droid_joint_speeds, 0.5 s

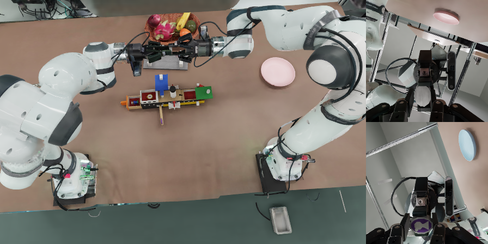R joints 21 9 12 -131 117 111 -37, 418 -9 341, -1 100 1, -34 1 -94, 35. L joints 73 -31 -103 -134 -131 91 -65, 417 5 345, 1 -100 0, 94 1 -34, 25. Camera -203 -15 1121, 34 -2 -94, -8 -100 -1

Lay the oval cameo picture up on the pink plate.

[0.00, 0.00, 0.00, 0.00, 0.00, 0.00, 0.00, 1.00, 0.02, 0.00, -0.01, 0.01, 0.00, -0.01, 0.00, 0.49]
